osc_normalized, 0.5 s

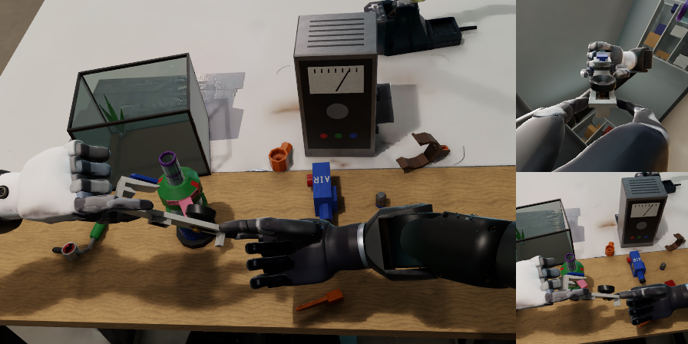R 326 -4 199, -16 83 53, 30 55 -78, 31, tips -19 74 181, -21 130 190, -26 87 129, -44 91 126, -64 96 121. L 313 76 249, 16 -84 -52, -30 -54 78, 48, tips 10 90 158, 9 164 163, 19 114 109, 37 109 105, 54 114 103. Camera 12 -189 710, 60 23 -76, 19 -97 -14

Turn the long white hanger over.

[-0.004, -0.001, -0.010, -0.007, 0.005, 0.005, 1.00, 0.000, 0.000, 0.000, 0.000, 0.000, 0.000, 0.000, 0.000, 0.000, 0.000, 0.000, 0.000, 0.000, 0.000, 0.000, -0.002, 0.001, 0.000, -0.015, -0.005, -0.009, 1.00, 0.002, 0.025, -0.003, 0.002, -0.048, -0.003, 0.000, 0.000, 0.000, 0.000, 0.000, 0.000, 0.000, 0.000, 0.000]
